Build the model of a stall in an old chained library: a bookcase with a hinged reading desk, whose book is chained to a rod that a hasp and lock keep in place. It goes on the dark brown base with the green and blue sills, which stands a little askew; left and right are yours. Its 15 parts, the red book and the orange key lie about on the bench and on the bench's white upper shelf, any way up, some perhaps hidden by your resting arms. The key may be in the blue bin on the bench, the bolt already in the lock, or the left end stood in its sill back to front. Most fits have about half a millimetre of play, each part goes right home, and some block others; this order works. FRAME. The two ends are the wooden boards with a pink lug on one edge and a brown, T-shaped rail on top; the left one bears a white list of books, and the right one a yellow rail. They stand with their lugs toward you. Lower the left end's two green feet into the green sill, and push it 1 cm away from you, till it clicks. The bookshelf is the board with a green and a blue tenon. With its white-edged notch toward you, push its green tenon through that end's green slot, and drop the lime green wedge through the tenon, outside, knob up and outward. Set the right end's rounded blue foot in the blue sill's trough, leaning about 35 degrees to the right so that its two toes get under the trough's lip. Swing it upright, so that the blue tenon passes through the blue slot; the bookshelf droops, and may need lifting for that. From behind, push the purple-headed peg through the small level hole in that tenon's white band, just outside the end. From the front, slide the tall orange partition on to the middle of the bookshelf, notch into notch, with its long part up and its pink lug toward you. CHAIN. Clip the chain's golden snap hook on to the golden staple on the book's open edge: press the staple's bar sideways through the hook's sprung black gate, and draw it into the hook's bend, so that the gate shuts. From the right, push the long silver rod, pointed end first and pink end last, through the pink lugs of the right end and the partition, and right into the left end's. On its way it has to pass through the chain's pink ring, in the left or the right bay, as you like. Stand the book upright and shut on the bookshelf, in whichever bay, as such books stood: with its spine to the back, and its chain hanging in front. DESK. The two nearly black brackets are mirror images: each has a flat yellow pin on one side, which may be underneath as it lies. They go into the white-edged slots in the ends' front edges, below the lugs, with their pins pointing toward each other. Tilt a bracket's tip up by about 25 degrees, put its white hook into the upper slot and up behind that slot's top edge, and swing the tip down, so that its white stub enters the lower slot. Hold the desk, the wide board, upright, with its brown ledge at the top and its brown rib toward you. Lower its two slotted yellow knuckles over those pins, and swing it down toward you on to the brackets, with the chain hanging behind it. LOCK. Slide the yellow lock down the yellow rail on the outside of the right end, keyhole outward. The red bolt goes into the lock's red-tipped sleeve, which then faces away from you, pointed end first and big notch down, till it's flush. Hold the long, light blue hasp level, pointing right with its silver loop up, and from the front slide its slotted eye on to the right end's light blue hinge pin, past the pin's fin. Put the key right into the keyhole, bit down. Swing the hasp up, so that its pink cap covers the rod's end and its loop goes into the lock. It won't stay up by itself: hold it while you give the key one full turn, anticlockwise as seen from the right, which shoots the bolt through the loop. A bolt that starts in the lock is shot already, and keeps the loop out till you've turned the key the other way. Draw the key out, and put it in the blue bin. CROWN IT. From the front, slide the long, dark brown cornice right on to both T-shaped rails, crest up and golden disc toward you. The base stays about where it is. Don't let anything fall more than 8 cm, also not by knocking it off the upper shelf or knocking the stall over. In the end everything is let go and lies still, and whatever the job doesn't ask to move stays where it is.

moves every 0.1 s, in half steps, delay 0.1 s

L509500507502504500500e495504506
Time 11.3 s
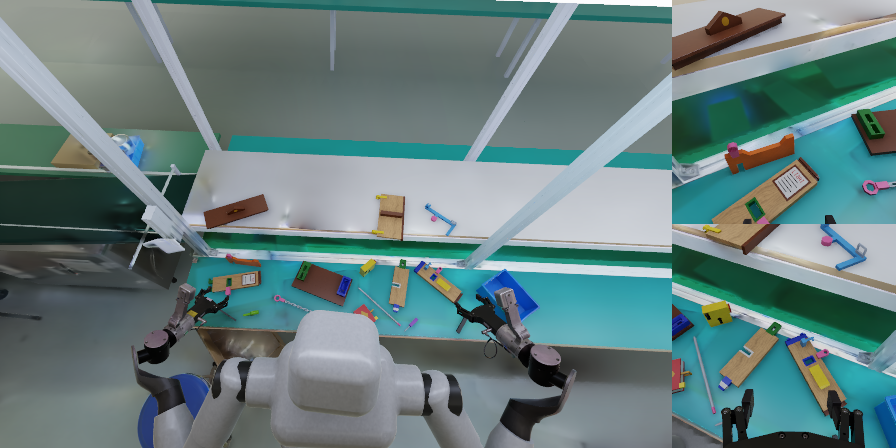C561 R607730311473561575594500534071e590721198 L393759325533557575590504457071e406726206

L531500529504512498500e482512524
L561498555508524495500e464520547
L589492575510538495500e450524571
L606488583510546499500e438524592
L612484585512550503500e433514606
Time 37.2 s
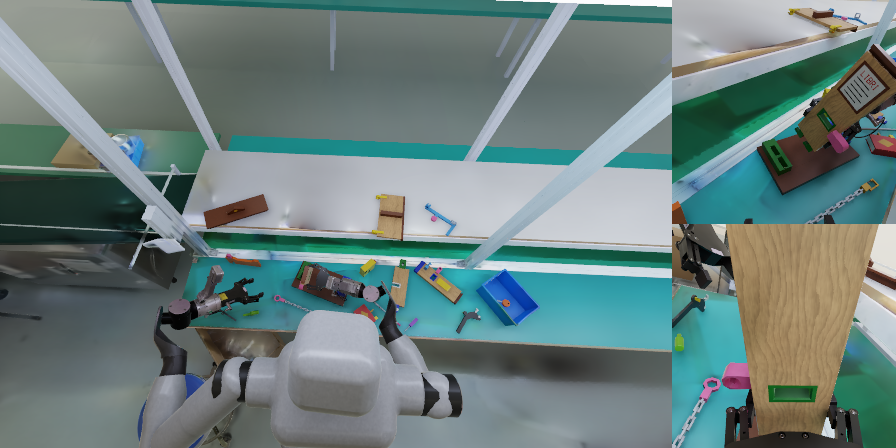C561 R472766346407517534528469591064e567755251 L425759330571551548564480426069e390723220

L436510475489480515500e511482467
L454504482491486513500e508488477
L473502488495492506500e505494488
L490500495e503496494
hold
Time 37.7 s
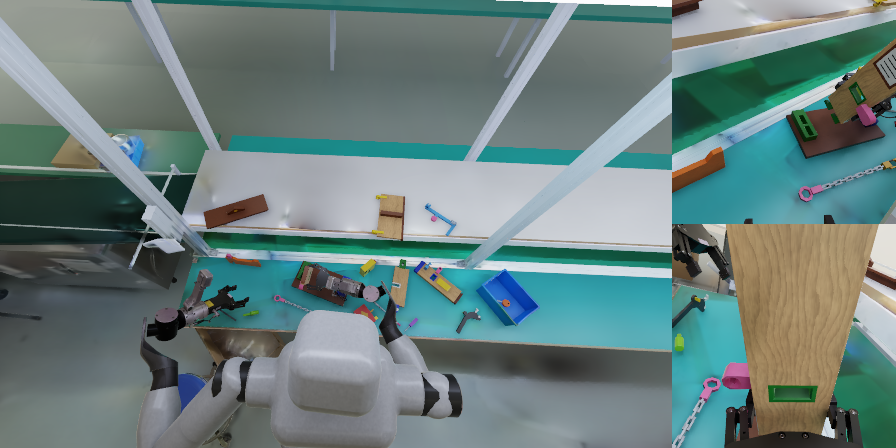C561 R472766346407517534528469591064e567755252 L413761325559562552575482436069e392720213

hold
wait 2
R490506519488504503490e498500520
R465528555462512507490e491496559
R448556575444518505490e484490590
R457554558456514498490e487488577
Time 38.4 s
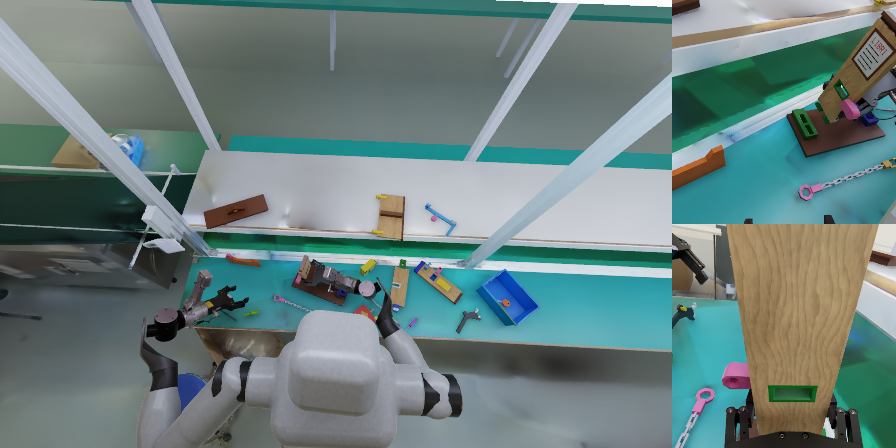C561 R468771353409520537535488593064e566755257 L413761325559562552575482437069e392719213

R480526524482504496490e493492539
R494504505
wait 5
R500504498
R500508498
R500508498500498498490
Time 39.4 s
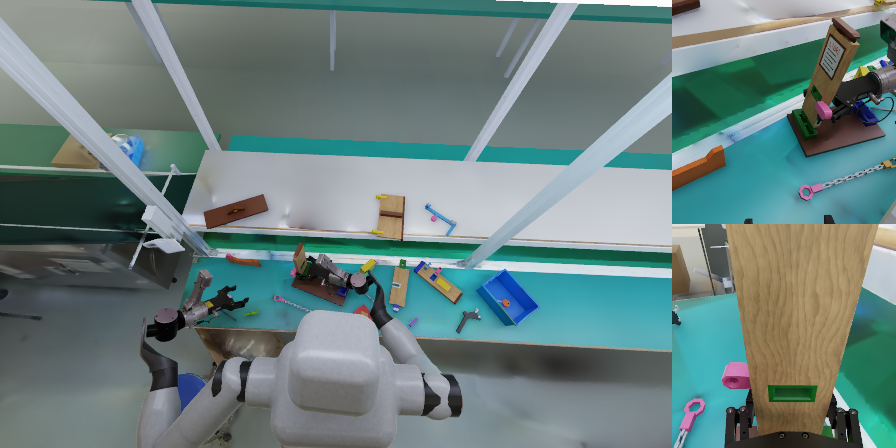C561 R464776359411526537539501592064e565754266 L413761325559562552575482437069e392719213

R500508498
R500506500
R502508500
R500506500
R500506500e509496507
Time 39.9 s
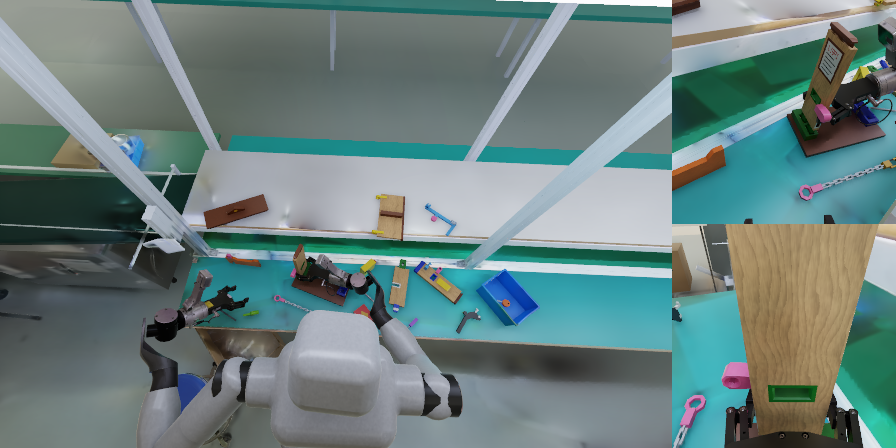C561 R464778358411527536538501593064e565753266 L413761325559562552575482437069e392719213

R500506500e511496507
R504508502
R504506502
R502506502
R502506502
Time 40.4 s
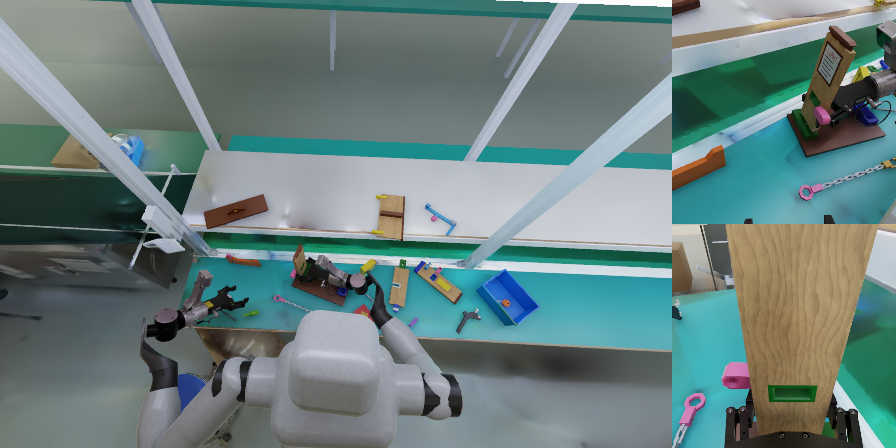C561 R464779358411527536538501593064e566753267 L413761325559562552575482437069e392719213

R502506500
R502506500
R502506500
R502504500
R502504500
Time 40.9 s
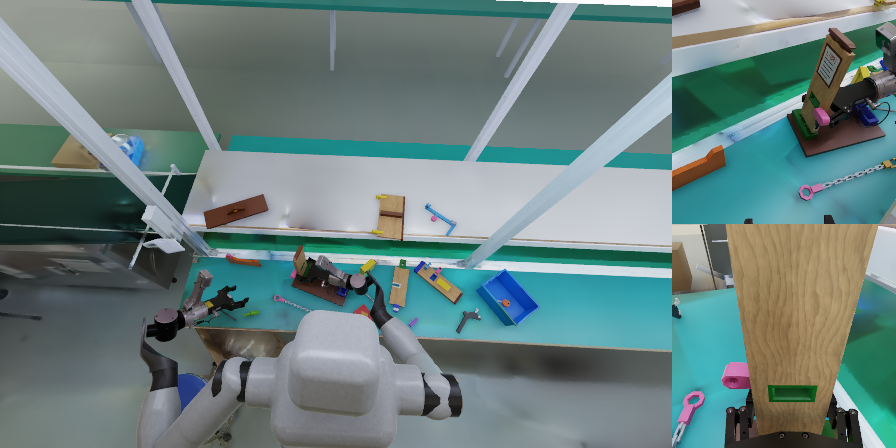C561 R464780358411527536538500593064e566753267 L413761325559562552575482437069e392719213

R502504500
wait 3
R500508500
R500512500
R500514500
R500514500
R500512500
R502512500
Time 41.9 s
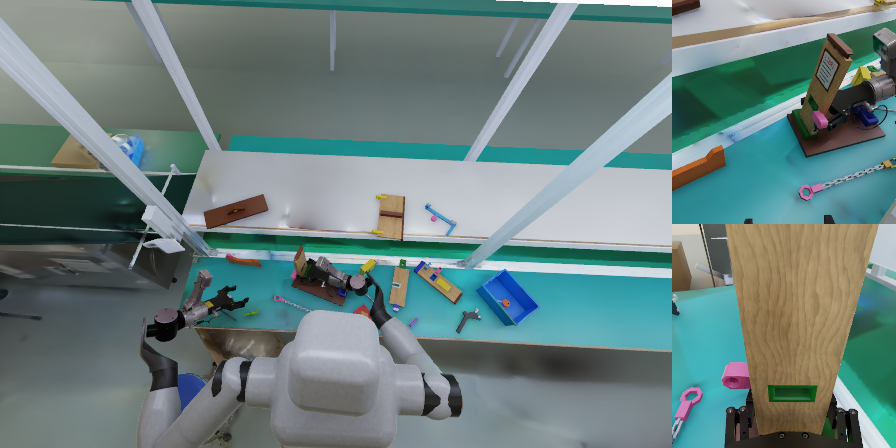C561 R464782358411527536538500593064e565753267 L413761325559562552575482437069e392719213

R502508500
R502504502
R503502506
R505502508e509494511
R505502508e511494511
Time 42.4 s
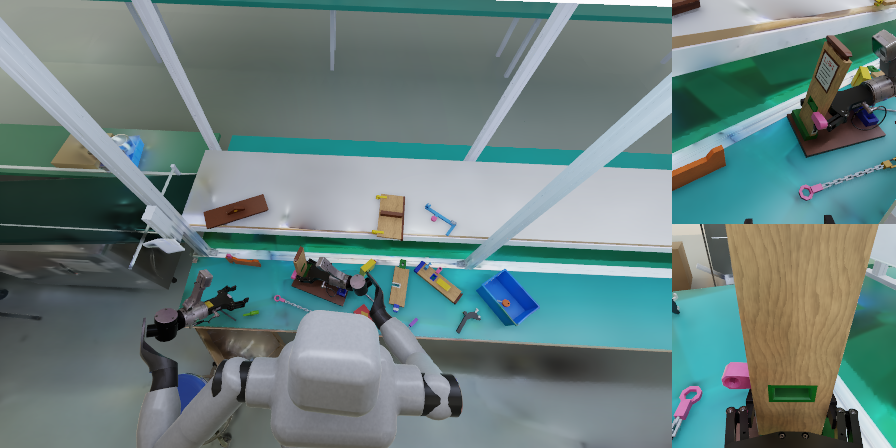C561 R464783358410526536538501593064e565753268 L413761325559562552575482437069e392719213

R507502509
R507500511
R507500509
R507500509
R507500509
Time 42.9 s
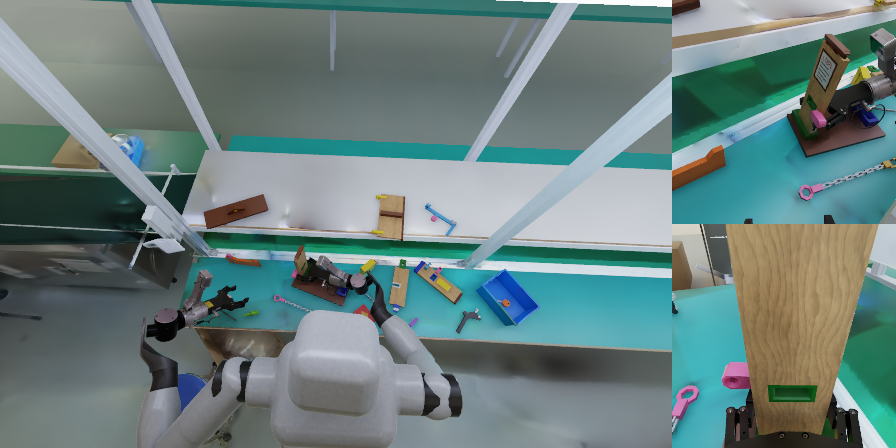C561 R464783359411527536537501593064e566752269 L413761325559562552575482437069e392719213

R507500509
R507500509
R507500511
R507498511
R507498511
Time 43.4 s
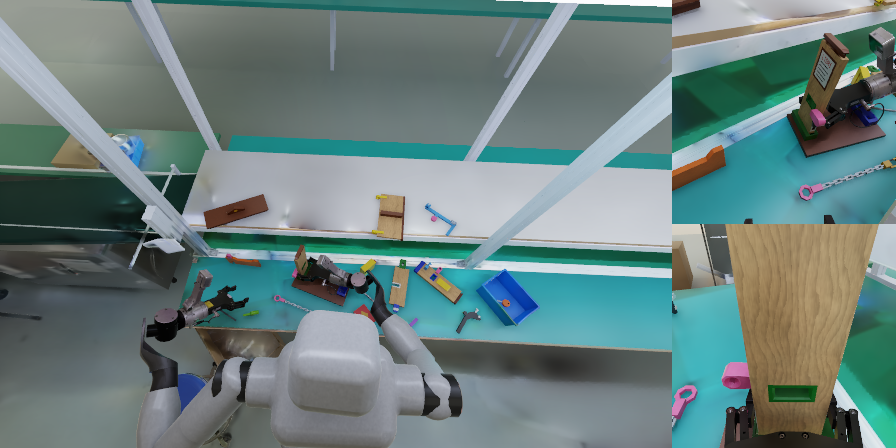C561 R465783360411527536537500593064e566752270 L413761325559562552575482437069e392719213

R507498511
R507498511
R507498509
R505498508
R505498508
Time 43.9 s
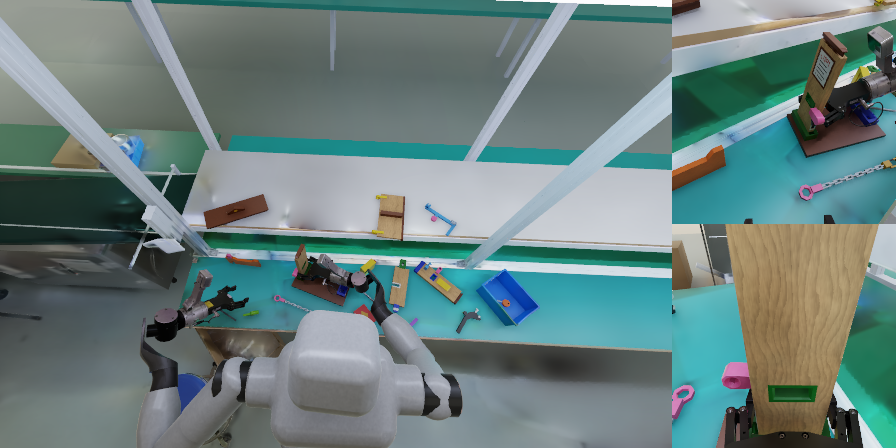C561 R465783361411527536537501593064e566752271 L413761325559562552575482437069e392719213

R505498508
R505498508
R505498506
R505498506
R505498506
R505498506
R505498506
R505498506
R505498506
R505498506
R502498504502502500514
R502500502500502500506
R500500500500500500505
R498500496
R498500496
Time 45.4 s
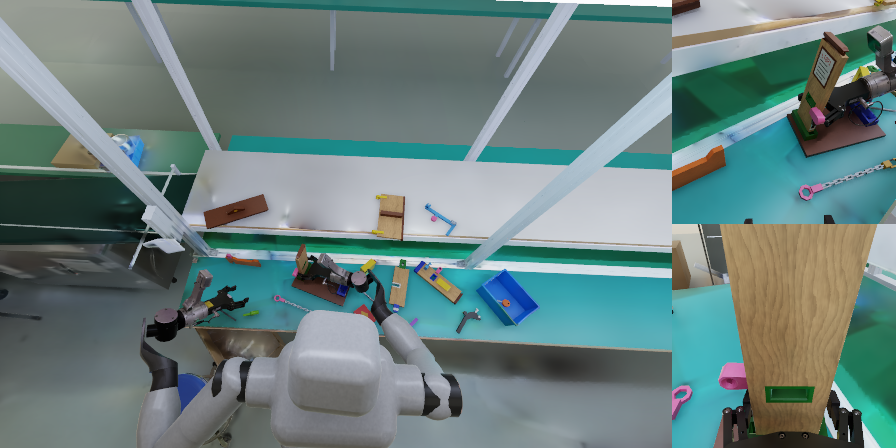C561 R465783361411527536538500593069e566752271 L413761325559562552575482437069e392719213

R498500496
R498500496
R498500496
R498500496
R498500496
R498500496
R498500496
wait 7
R508498497
R516496495
R520496494
R518496496
R516496497
R516496497
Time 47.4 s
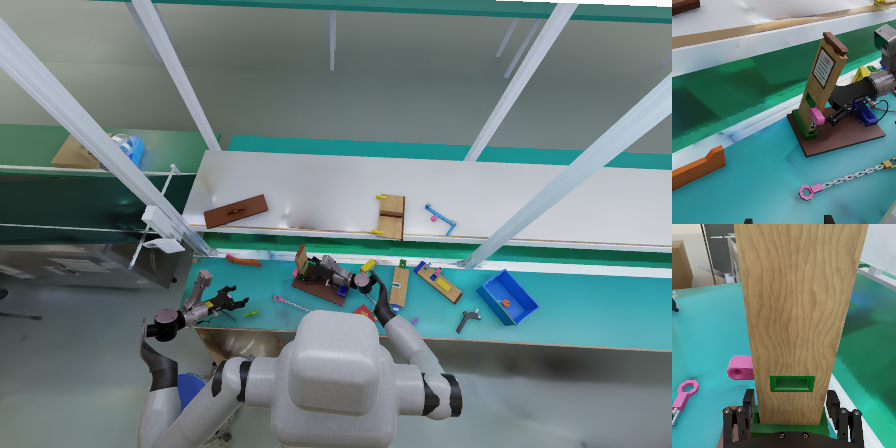C561 R468782359411527536537500593069e569752269 L413761325559562552575482437069e392719213

R512496499
R510498499
R512496499
R512496499
R510496501
